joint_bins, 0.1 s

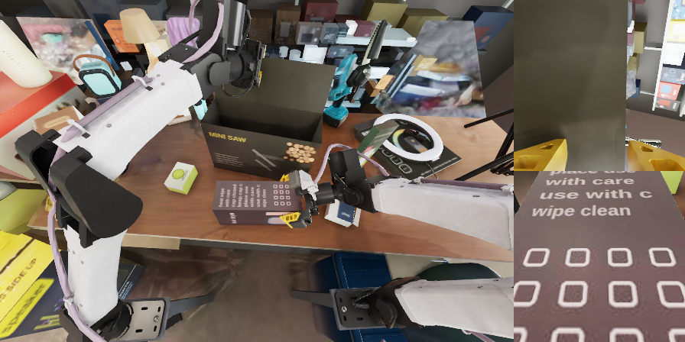R joints 15 91 37 -6 -60 -55, 254 -94 96, 4 91 -42, 100 -4 0, 93. L joints -32 131 135 -26 -2 -91, 558 -34 316, 81 -46 -36, 32 -18 93, 34. Camera 52 -4 562, 55 -4 -84, -4 -100 2

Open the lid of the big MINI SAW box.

128 128 128 128 128 128 255 128 130 131 129 128 128 93
